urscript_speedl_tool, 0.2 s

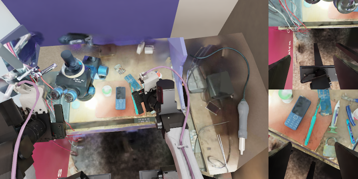R 33 724 285, -44 60 67, 86 7 50, 79. L -275 589 139, -4 79 61, 100 0 6, 79. Camera 884, -1 91 41, 100 1 0

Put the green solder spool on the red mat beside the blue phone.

speedl(in_tool([0.057, 0.094, -0.164, -0.42, -0.38, 0.36]), a=5) # right
rq_move(22) # right
speedl(in_tool([0.000, 0.000, 0.000, 0.00, 0.00, 0.00]), a=5) # left
rq_move(20) # left
